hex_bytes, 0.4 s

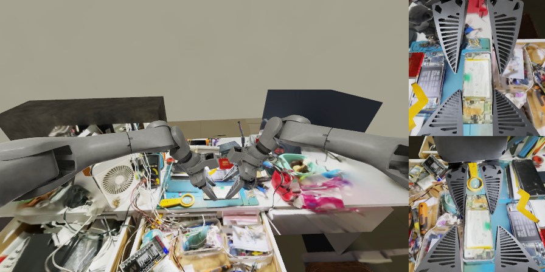R 94 585 483, -48 88 -1, -2 0 100, 83. L 37 606 482, 45 89 7, 6 5 -100, 65. Base. Camera 666, 0 54 84, 100 1 0

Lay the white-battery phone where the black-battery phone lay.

8008008008008008004E480481E8157F07FE8018C5800800800
